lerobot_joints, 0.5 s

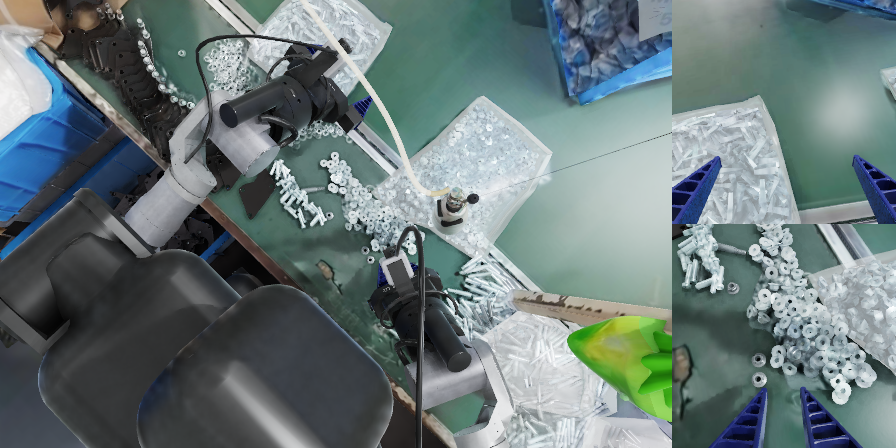R joints -19 -53 54 -123 -41 44 -98, 251 -42 52, 23 62 -75, 94 -35 -1, 27. L joints 4 8 2 -120 13 54 96, 439 231 113, 81 -10 -58, -13 -99 -1, 103. Camera 184 7 1171, 5 6 -100, 69 -72 -1
{"right_j1.pos": -19.4, "right_j2.pos": -52.8, "right_j3.pos": 53.7, "right_j4.pos": -123.0, "right_j5.pos": -40.9, "right_j6.pos": 44.0, "right_j7.pos": -97.6, "right_grip.pos": 26, "left_j1.pos": 4.0, "left_j2.pos": 8.5, "left_j3.pos": 1.5, "left_j4.pos": -119.9, "left_j5.pos": 13.2, "left_j6.pos": 53.5, "left_j7.pos": 96.3, "left_grip.pos": 100}

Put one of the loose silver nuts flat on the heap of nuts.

{"right_j1.pos": -16.4, "right_j2.pos": -28.8, "right_j3.pos": 56.9, "right_j4.pos": -115.4, "right_j5.pos": -21.1, "right_j6.pos": 54.6, "right_j7.pos": -92.0, "right_grip.pos": 26, "left_j1.pos": 4.0, "left_j2.pos": 8.5, "left_j3.pos": 1.5, "left_j4.pos": -119.9, "left_j5.pos": 13.2, "left_j6.pos": 53.5, "left_j7.pos": 96.3, "left_grip.pos": 100}
